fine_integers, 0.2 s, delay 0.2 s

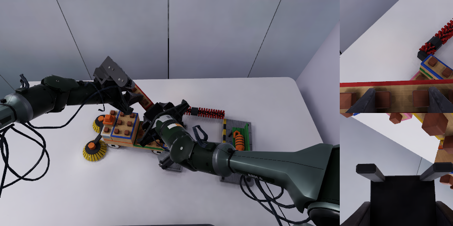R 347 4 183, 79 37 -49, -56 77 -31, 51. L 407 66 209, 47 -66 -58, -81 -59 1, 45. Camera 2 -33 704, 55 -1 -83, -2 -100 0
34740,437,18325,-8260,19179,448,5148,40651,6553,20905,22096,-11078,11234,4508

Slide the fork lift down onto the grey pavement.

34625,474,18226,-8284,19188,469,6616,40655,6413,21146,22056,-10958,11280,0
